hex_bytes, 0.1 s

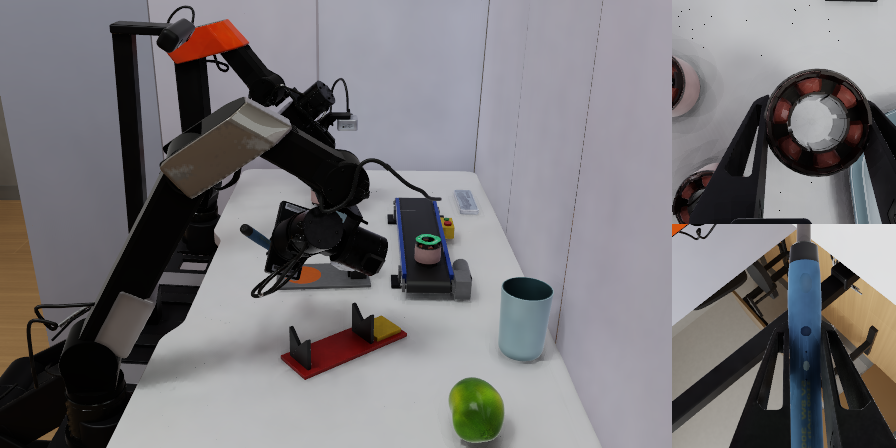R -98 452 958, -41 50 76, -20 77 -61, 15. L 22 495 1387, 64 77 -1, -2 1 -100, 43. Camera 573, 0 40 92, 100 0 0

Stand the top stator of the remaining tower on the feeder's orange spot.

800800800800800800FFF7DD89F7F37C57FF832A90
